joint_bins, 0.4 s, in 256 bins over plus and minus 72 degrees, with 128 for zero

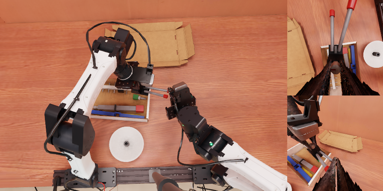R joints 45 57 27 6 24 8, 284 -67 204, 89 31 -33, 35 -94 5, 0. L joints -21 111 98 -75 23 83, 330 55 165, -11 -37 -92, -97 25 1, 20. Camera 38 30 885, 33 0 -95, -3 -100 -1

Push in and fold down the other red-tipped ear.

133 150 139 136 134 130 0 128 128 128 128 127 128 0
